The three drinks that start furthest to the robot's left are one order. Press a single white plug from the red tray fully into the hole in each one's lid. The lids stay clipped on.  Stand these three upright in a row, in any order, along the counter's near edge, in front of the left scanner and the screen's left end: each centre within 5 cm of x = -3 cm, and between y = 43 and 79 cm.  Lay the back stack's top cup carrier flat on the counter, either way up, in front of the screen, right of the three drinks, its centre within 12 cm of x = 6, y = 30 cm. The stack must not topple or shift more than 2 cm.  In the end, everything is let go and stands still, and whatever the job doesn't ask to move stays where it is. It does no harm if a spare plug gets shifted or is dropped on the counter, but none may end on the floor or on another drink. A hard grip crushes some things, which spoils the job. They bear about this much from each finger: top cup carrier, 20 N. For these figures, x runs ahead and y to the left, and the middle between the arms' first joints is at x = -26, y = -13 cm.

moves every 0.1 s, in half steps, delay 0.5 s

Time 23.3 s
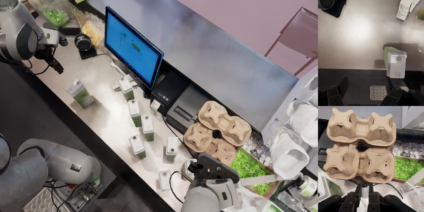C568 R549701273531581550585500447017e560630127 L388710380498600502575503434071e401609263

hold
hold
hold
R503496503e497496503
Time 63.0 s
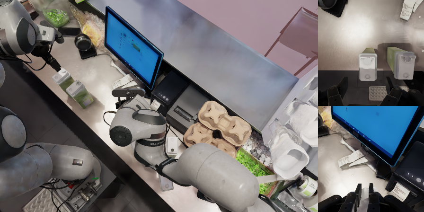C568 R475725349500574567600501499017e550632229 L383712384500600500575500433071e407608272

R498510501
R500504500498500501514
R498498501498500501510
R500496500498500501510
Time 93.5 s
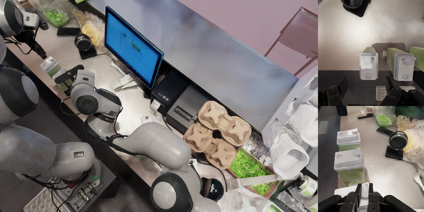C568 R406726373458567562582498558017e518675254 L364712401500600500574500433071e407610294

R500498500497500500511
R500496500497500500511
R499492498
R500476500
R500462500
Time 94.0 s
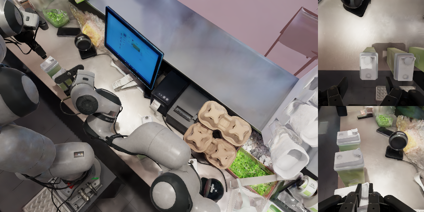C568 R406726373458567562582498558017e518675254 L364712401500600500574500433071e407610294

R508450491
R517444483
R529444472
R540448460
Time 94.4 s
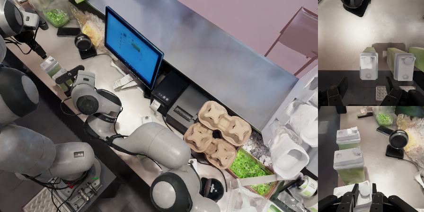C568 R406727373458567561582498558027e518676254 L364712401500600500574500433071e407610294

R543454455
R542460453499500493500
R537466460501500494500
R529472466
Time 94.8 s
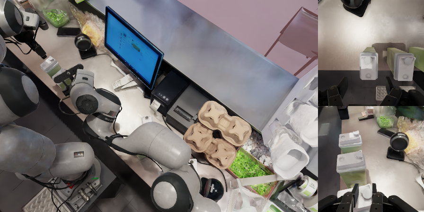C568 R405724373457566561581500558027e519675254 L364712401500600500574500433071e407610294

R521474475
R515474480
R511474486
R511472488
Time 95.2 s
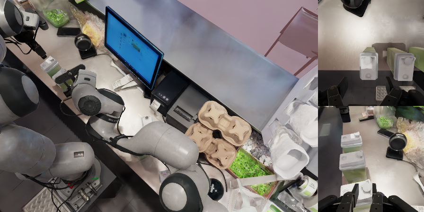C568 R409720368456567561581500558027e525670253 L364712401500600500574500433071e407610294

R511472488
R511474491
R511482494
R507492497
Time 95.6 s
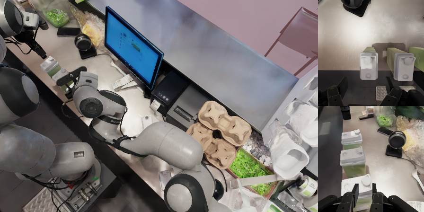C568 R411721366457567560581500558027e527667253 L364712401500600500574500433071e407610294

R503502497
R500506500
R498506501
R497504503
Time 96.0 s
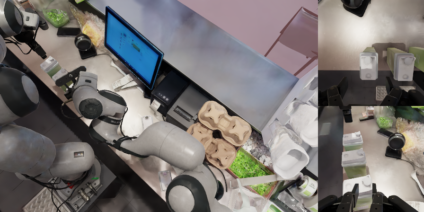C568 R411717366457567561581499558027e528665252 L364712401500600500574500433071e407610294

R497502503
R497502503
R497500503
R497500503
